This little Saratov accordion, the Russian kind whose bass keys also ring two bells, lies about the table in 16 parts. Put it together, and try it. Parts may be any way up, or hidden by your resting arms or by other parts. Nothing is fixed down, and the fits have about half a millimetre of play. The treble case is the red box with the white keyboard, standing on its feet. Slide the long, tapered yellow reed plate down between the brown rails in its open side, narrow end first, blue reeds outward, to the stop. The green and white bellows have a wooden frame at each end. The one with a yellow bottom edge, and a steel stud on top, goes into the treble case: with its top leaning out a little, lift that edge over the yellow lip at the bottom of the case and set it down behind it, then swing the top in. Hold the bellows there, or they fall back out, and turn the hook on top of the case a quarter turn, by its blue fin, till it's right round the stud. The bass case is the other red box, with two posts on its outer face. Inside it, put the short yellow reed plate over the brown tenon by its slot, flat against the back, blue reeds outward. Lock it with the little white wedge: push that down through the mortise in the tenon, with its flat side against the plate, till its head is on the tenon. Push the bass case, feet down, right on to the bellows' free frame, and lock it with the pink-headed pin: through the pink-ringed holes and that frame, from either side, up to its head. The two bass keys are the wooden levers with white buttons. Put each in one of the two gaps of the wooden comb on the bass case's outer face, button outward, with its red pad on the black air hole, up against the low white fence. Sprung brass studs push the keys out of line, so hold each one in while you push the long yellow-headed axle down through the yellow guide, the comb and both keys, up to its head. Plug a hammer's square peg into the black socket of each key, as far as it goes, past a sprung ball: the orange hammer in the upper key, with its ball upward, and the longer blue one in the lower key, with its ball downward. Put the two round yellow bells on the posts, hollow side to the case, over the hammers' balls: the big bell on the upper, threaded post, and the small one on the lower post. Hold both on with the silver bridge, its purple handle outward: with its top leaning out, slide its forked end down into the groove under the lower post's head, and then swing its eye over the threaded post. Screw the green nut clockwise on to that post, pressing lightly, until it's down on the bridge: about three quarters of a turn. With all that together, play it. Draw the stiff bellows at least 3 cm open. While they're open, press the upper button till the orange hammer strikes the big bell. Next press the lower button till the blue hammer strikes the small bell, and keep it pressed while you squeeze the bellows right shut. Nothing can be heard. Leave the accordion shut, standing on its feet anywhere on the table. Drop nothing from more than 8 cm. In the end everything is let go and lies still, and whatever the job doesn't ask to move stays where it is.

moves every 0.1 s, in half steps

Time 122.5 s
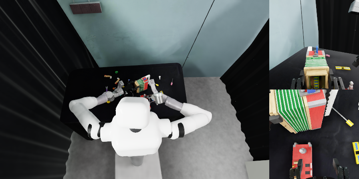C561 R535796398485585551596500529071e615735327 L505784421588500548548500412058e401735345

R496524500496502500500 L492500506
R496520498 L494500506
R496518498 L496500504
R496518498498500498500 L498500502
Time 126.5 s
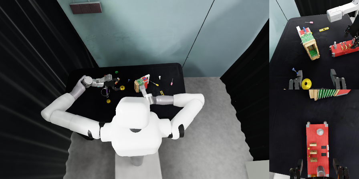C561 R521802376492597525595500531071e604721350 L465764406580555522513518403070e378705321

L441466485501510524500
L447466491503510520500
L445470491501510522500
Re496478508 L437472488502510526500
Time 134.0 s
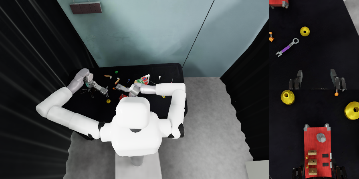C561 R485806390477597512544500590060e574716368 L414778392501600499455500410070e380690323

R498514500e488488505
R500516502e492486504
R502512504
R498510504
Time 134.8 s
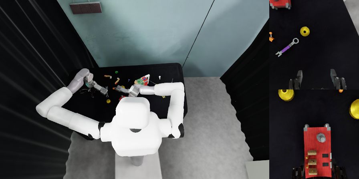C561 R485812390477597511543500590060e572715368 L414778392501600499455500410070e380690323

Re496492502
Re498490502
hold
hold
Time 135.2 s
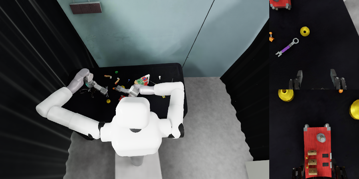C561 R484812390477597512544500590060e571715369 L414778392501600499455500410070e380690323

hold
R502500500500498500514
R502500500500498500512
R502500500500500500510
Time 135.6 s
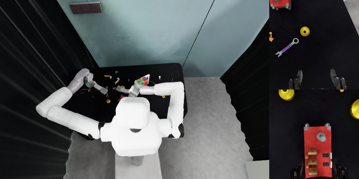C561 R485812389477597511543500590069e571715369 L414778392501600499455500410070e380690323

hold
hold
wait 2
R506470500504502502500
R514442497508504502500
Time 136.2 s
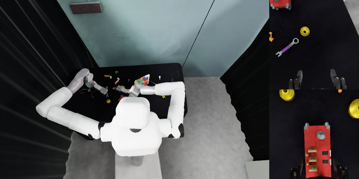C561 R486808389477596513544498590070e573713368 L414778392501600499455500410070e380690323

R512440497506504502500
R510454499516510501467
R512460503530516502467
R520456497530520504478
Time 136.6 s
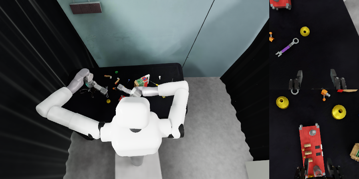C561 R488798390477592531553485584041e579710367 L414778392501600499455500410070e380690323

R530450498526522506495
R545452507519522509500
R555456511510520507500
R559458517510522507500
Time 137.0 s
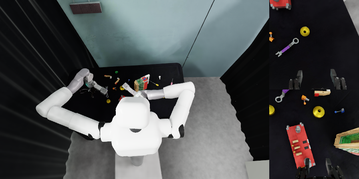C561 R498789392479586546566478572038e588708363 L414778392501600499455500410070e380690323

R561466516506520508500
R567474516500516506500
R569476520498518506500
R547482515500512504500
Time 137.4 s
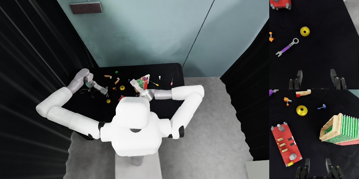C561 R509784395481585549575481564038e599705357 L414778392501600499455500410070e380690323

R547488515498510504500
R559490517494512506500
R574488524494516504500
R551492517498512502500
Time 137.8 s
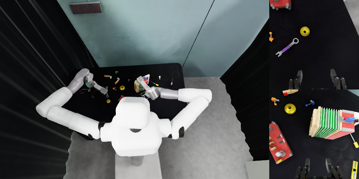C561 R521782399482586548581485557038e608704348 L414778392501600499455500410070e380690323

R551496517494512502500e530506466
R561500516490512503500e534506460
R576502524488516503500
R551502515492512502500
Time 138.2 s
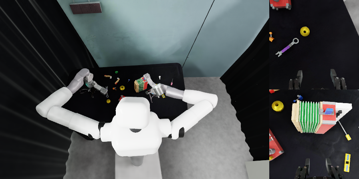C561 R531782401484588544585490552038e614704342 L414778392501600499455500410070e380690323

R551502519488512501500 L528502498504500506500
R561508516480512499500 L558506499507500512500
R572506526482516497500 L570506494505504514500
R555506521480514497500 L570508496505504512500
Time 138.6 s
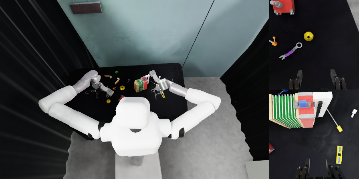C561 R544783405488594533590496544038e616703339 L425780392493600503456500410070e383687329

R543508515478512495500 L572508496504504508500
R539510516478510493500 L576510493502502506500
R525508511488504495500 L548506495
R519506509488504495500 L548506497502502504500
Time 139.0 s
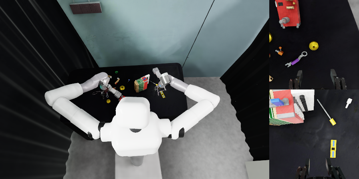C561 R551784407493598521592499539038e614701342 L437781391489599506456500410070e389685338

R518510503480504493500 L560508498502500506500
R525510511477506491500 L576512493502504506500e555482557
R517506509486504495500 L548508495e540482536
R521510511490504497500 L544508495502502506500
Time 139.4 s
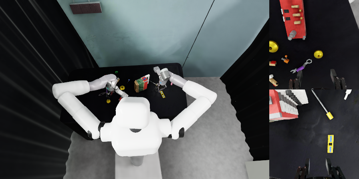C561 R555786408497600509593500536038e609700347 L448783391485599507455500411070e398683347

R526516506486502495500e477476521 L558510501502500506500
R533520508484504493500e470472528 L574514498502502506500
R525508509490502495500 L546508499
R529526510 L546510497502502504500
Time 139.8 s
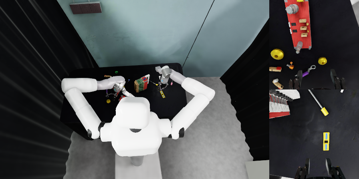C561 R560789410499600500594500534038e606697350 L459785390481598509455500411070e408683355

R539546514 L558514499e564496538
R549560509e502516500 L574518496502502506500e579498543
R532540502e496496502 L542510501502502506500
R520544501 L548516497500502502500
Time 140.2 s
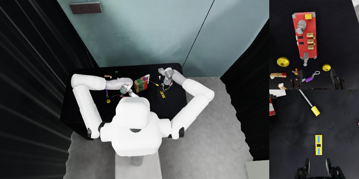C561 R567798412499600500594501534038e606700350 L470788390478597511455500411070e419684362

R508554506 L556522501
R508564496 L562526496500500502500
R504550496 L546520497e551510517
R500524496e487492511 L528524500e535508512
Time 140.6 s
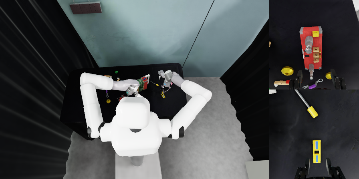C561 R568808412499600500594501534038e605704352 L480793389477597511455500411070e429688366

R500508498e487480511 L510528505
L506528502
L506524500
L504518502
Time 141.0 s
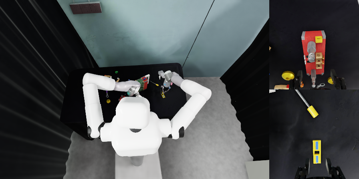C561 R569808412500600500594501534038e603701353 L482798389477597511455499411070e432691367

L502516502
Re488480507 L502514502
Re488478509 L504514502
R504498502 L504514502
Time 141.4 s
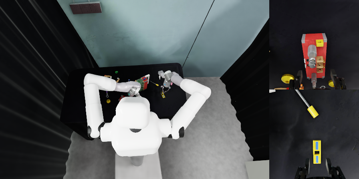C561 R569808412500600499594500534038e602699354 L483800390477597511455499411070e433693368

L502510502
L500506502
hold
hold
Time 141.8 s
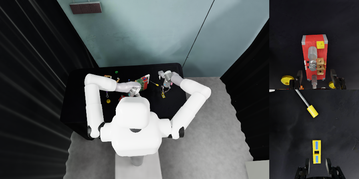C561 R569808412500600499594500534038e602699354 L483802390477597511455499411070e433694368

hold
hold
hold
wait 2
R498518500
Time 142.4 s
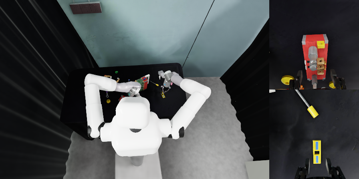C561 R569808412500600499594501534038e602699354 L483802390477597511455499411070e433694368

R498530500
R502530496
R504526496
R502524498
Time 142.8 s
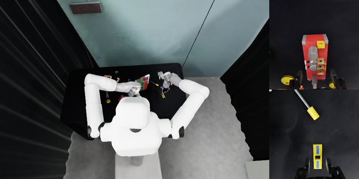C561 R568813412499600500594501534038e600701355 L483802390477597511455499411070e433694368

R502524496
R502514496
R504514496
R502516498
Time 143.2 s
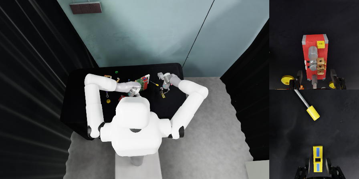C561 R568816412499600500594501534038e600703356 L483802390477597511455499411070e433694368

R502518498
R502516498
R502510498500500498485
R502506498500500498485
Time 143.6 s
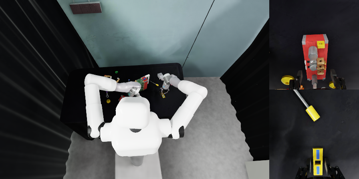C561 R568818412500600500594500534029e599704356 L483802390477597511455499411070e433694368

R502502498500500500491
R502502496
R502502496
R504502498
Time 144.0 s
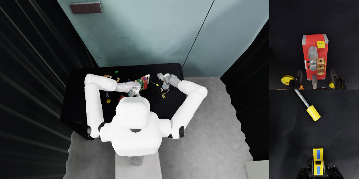C561 R568818412500600500594500534024e599704356 L483802390477597511455499411070e433694368

R504502498
R502504498
R500504498
R500504500500500500476
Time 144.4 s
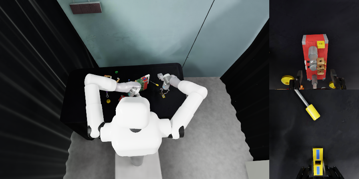C561 R568819412500600500594500534023e599704356 L483802390477597511455499411070e433694368

R500502500500500500476
R500500500500500500479
R500500500500500500479
R500500500500500500479
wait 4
L502490498495500488500
L502480498491500477500
